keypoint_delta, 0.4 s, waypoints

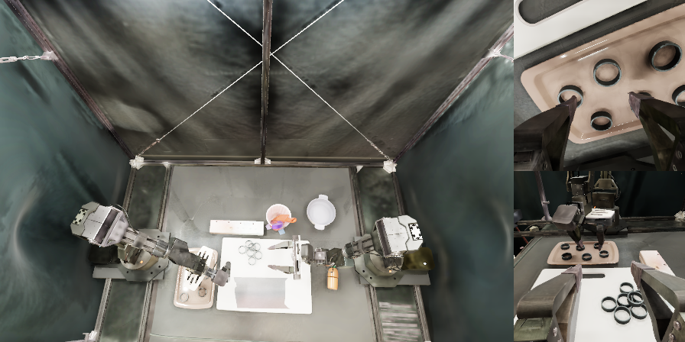R 53 1085 196, -100 1 1, 1 0 100, 53. L -211 1193 166, -4 100 2, -36 0 -93, 55. Camera 1234, 0 89 45, 100 0 0

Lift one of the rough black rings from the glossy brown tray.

R500500500500500505500500496 L503494498505500503502500494
